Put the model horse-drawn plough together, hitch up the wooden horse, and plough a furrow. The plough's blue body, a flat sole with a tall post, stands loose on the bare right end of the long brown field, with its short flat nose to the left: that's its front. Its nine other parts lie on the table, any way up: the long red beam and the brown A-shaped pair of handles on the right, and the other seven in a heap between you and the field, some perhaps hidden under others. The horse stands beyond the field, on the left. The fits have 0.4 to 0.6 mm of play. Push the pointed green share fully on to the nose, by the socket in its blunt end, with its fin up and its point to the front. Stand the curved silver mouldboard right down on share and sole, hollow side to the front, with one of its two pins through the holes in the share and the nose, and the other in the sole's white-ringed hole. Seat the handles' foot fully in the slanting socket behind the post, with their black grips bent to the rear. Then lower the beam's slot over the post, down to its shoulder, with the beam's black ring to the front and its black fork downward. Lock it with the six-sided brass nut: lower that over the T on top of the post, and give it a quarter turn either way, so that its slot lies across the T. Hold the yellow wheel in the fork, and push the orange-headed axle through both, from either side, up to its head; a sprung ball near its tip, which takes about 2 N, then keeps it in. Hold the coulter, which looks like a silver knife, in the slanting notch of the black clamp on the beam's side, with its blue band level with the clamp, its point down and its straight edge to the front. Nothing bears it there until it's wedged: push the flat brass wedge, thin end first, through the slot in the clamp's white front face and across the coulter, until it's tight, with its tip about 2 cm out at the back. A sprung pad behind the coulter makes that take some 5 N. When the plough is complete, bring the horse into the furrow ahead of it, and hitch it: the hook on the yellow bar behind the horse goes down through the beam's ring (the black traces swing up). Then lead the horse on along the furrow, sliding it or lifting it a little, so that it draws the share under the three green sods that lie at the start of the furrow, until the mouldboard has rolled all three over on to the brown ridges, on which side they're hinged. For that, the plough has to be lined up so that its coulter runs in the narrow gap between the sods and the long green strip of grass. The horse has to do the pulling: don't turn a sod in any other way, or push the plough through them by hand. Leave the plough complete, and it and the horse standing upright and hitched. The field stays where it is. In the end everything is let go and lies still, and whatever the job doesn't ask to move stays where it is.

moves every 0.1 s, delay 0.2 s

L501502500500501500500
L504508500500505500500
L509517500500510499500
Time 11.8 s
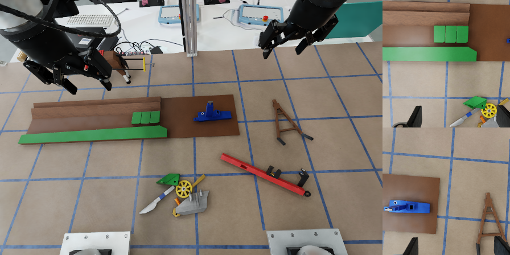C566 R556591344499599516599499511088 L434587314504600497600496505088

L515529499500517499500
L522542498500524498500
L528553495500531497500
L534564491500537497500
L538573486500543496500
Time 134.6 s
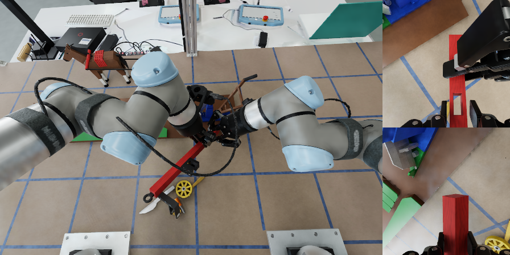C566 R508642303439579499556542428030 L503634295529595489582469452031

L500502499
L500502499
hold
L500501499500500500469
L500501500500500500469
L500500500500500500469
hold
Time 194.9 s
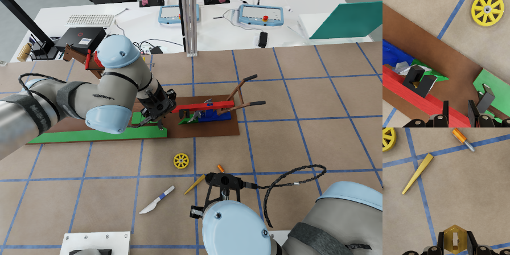C566 R510643242500600500598500481030 L469641328513599509418516444027

hold
R497502500
R496503500
R496503500
R496502500
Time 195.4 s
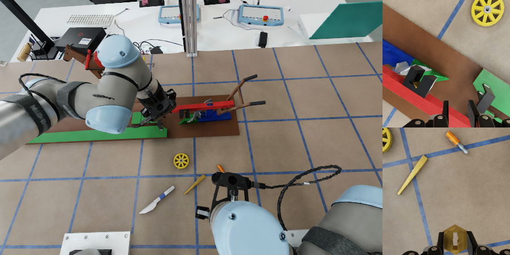C566 R513641242500600500598500481030 L469641328513599509418516444027

R497501500
hold
hold
hold
hold
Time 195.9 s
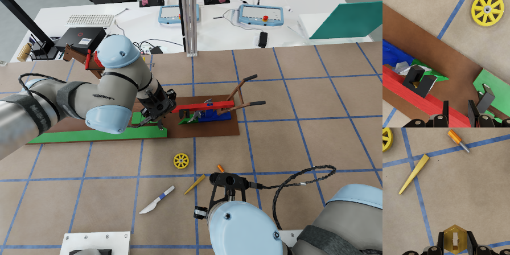C566 R512642242500600500598500481030 L469641328513599509418516444027

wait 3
L501501501501498499500
L505501503501494495500
L510501506502487490500
L516500510503480483500
L521498513503473476500
L526493515502467470500
L528488515501463465500
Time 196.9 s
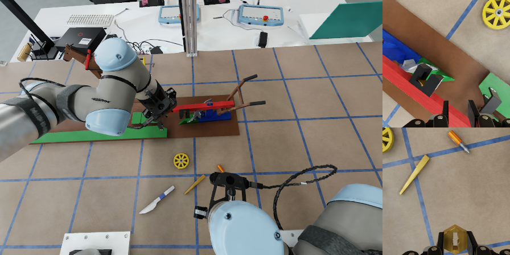C566 R512641242500600500598500481030 L471641329519597512425523438027

L529481514499462461500
L528475511497462458500
L526469507495465457500
L522465502494469457500
L519464498493473460500
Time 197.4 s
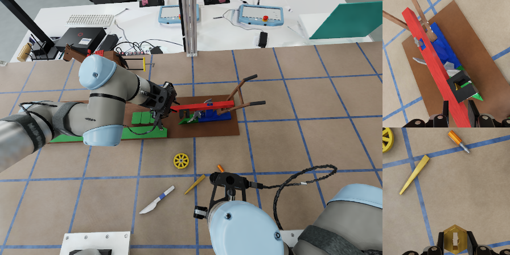C566 R512641242500600500598500481030 L480637334546585525466543417027

L515465494493479464500
L511469493493484470500
L507477493495489478500
L504484495496493486500
L502491497498496492500
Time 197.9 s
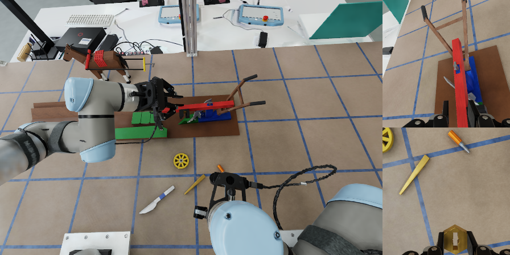C566 R512641242500600500598500481030 L485627333567564536507543410027

L501495498499498496500
L501498499
hold
hold
L500516501
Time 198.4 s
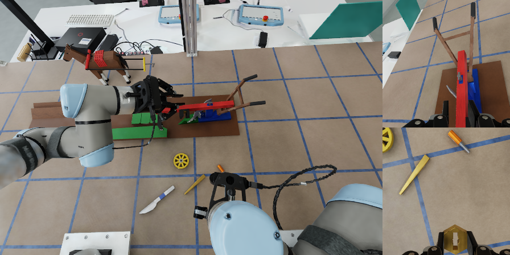C566 R512641242500600500598500481030 L486624332572559538515540409027

L500545501
L499560500
L499554500
L500539499
L500523499
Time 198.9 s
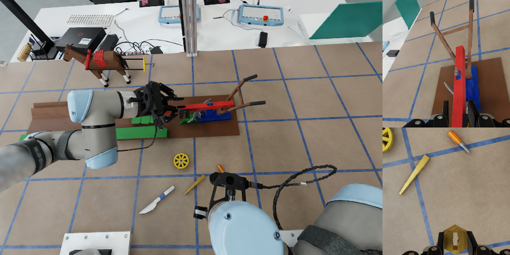C566 R512641242500600500598500481030 L486632333572558538515540410027

L500512500
L500506500
L500504500
L500502500
hold
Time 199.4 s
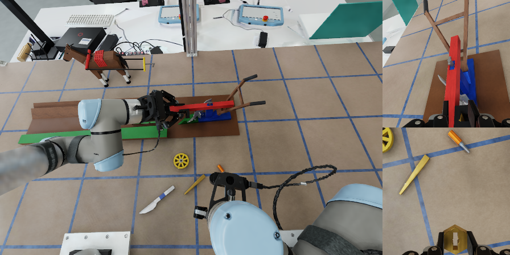C566 R512641242500600500598500481030 L486639332572558538515540410027

hold
R498499504500502500490
R494495517500507500490
R488490538500515500490
R482485563500525500490
R478482589500535500490
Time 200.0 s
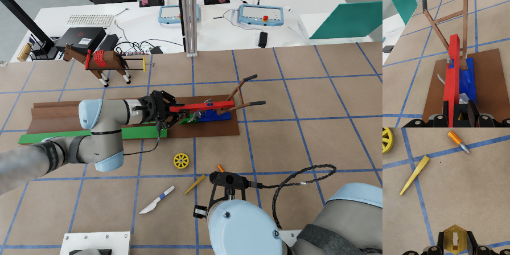C566 R511641243500600500598500479030 L486640332572559538515540409027

R476481613500544500490
R479484634500551500490
R485489609500541500490
R490494620500544501490
R498499628499546501490
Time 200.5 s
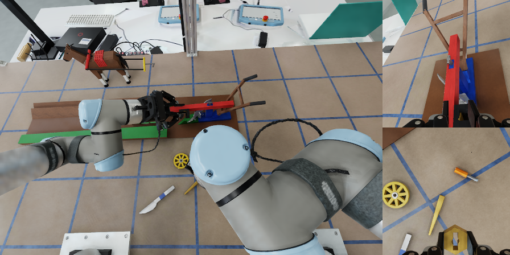C566 R505636270500600500584500446030 L486639332572559538515540409027

R500501603499537501490
R507506614499541501490
R513511617500542500490
R520516622500544500490
R524519619500543500490
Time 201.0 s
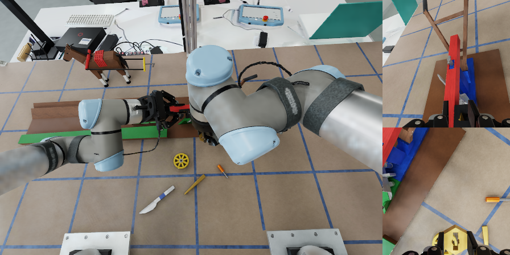C566 R504635304500600499553500415030 L486639332572559538515540409027

R525519603500538500490
R522516579500529500490
R516512551500519500490
R510507530500511500490
R505504516500506500490
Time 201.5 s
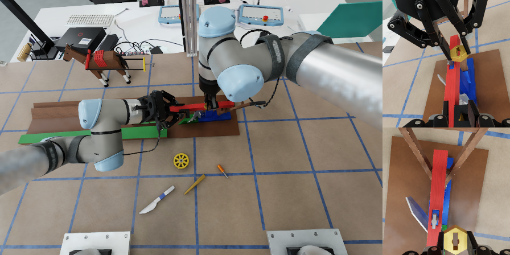C566 R510640336500600500515500401030 L486639332572559538515540410027

R503502508500503500490
R501502504
R501501502
hold
hold
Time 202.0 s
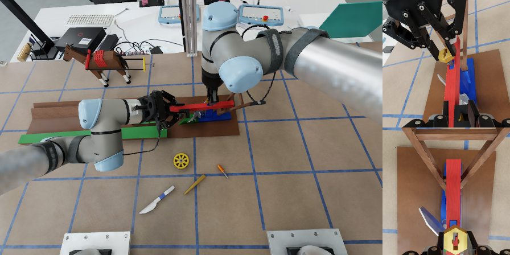C566 R511641342500600500508500400030 L486639332572559538515540410027

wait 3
R500502500
R500505500
R500506500
R500507499
R500506499
R500506499
R500505499
R500505499
